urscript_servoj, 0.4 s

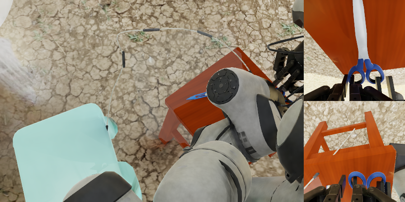R joints -20 -11 -26 -145 12 111 33, 276 -422 370, -8 46 -88, -99 -11 3, 17. L joints 73 -20 -143 -121 -78 158 -97, 212 -415 374, -2 -60 -80, 100 0 -2, 8. Camera -53 36 1432, 35 -13 -93, -35 -94 0
servoj([-0.3511, -0.2000, -0.4539, -2.5356, 0.2128, 1.9352, 0.5682]) # right
rq_move(205) # right
servoj([1.2688, -0.3554, -2.5037, -2.1090, -1.3668, 2.7599, -1.6910]) # left
rq_move(233) # left

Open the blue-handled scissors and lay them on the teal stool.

servoj([-0.3622, -0.2320, -0.4612, -2.5606, 0.2272, 1.9485, 0.5806]) # right
rq_move(206) # right
servoj([1.2802, -0.3636, -2.5012, -2.1079, -1.3858, 2.7634, -1.6818]) # left
rq_move(255) # left
